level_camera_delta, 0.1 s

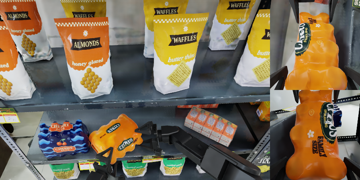R 2 792 524, -99 15 2, -14 -98 16, 89. L -112 792 430, 40 10 91, 11 98 -16, 89. Camera 869, -1 68 73, 100 2 0

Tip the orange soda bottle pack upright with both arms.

R496494499501499502470 L503498499503501499472
